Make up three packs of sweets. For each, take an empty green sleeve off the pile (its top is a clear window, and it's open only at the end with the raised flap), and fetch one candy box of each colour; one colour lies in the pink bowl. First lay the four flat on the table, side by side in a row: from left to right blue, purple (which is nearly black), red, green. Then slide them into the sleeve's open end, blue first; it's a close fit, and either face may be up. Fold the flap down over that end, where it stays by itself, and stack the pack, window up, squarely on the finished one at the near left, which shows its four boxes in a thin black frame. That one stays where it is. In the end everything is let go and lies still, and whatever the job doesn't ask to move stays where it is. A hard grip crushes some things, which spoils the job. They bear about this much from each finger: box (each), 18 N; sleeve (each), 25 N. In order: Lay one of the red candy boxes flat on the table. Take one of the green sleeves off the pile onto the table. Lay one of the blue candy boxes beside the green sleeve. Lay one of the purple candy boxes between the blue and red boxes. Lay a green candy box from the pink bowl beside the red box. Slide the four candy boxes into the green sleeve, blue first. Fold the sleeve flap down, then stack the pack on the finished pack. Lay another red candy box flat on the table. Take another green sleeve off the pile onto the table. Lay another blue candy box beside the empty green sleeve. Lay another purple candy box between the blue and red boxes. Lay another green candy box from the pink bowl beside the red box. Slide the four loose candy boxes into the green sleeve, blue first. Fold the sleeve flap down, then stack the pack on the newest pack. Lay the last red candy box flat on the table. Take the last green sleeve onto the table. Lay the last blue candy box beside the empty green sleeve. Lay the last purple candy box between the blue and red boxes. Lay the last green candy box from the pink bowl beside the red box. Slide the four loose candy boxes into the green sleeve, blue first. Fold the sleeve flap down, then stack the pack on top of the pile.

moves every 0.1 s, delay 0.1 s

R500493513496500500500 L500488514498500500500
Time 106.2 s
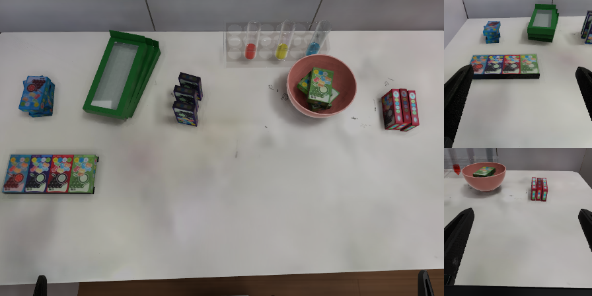C572 R585614239498500600600499502098 L419615237499504600600504501099

R500485526491500500500 L500476529496500500500
R500496544480500500500 L500477551490500500500
R501506557473501500500 L499479566488500500500
R501516572462501500500 L500493576484500500500
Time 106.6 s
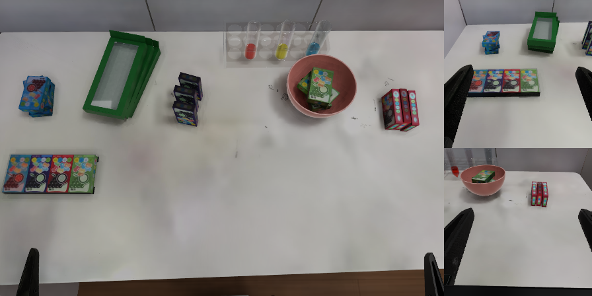C572 R585609248498510600600499502098 L419605253499510599600504500099

R501521586453501500500 L499503581482499500500
R503531598444505504500 L501513580480500500500
R505542608435510508500 L503517575480501501500
R509555615430524514500 L506517572480502501500
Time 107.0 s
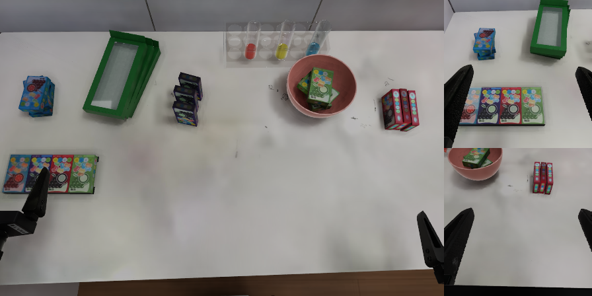C572 R585609261499534594600500501098 L419607279499531595600504500099

R512566621426537517500 L508515572480503500500
R514575621430555518500 L511513574480504500500
R515584622434570516500 L514511576481504501500
R514587619447583511500 L517511574483505501500
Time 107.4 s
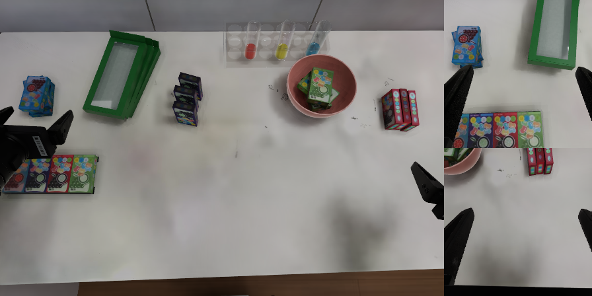C572 R588612279507565576598511481098 L422613307502556583600503495099

R514589616459595504500 L520513570485505501500
R510586610475599498500 L522516563487505500500
R507582603490602492500 L524519558489506500500
R502576593504597487500 L523520548491505500500
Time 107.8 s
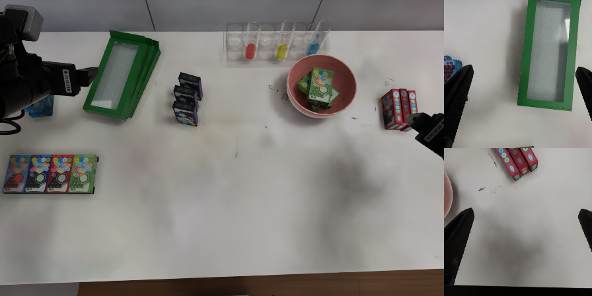C572 R591619296528582550577512438098 L428618331507571570599502489099

R498570583516591483500 L521521539493505500500
R495563570519577481500 L519520528495504500500
R493557556521563480500 L516519519497503501500
R493551541518547482500 L512515509498503500500
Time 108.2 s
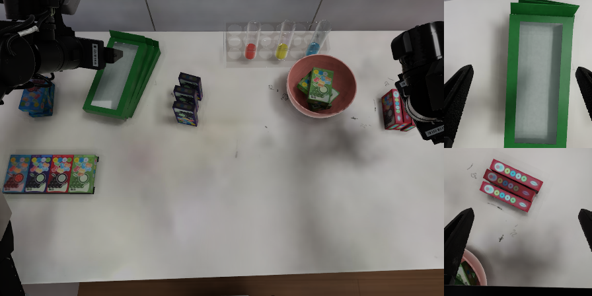C572 R593625311554579528530513406098 L435626345511578562599500483099

R493545528513532485500 L508512503
R493538516506517490500 L503506500
R494530508498504496500 L501502500
R498516501497501499500
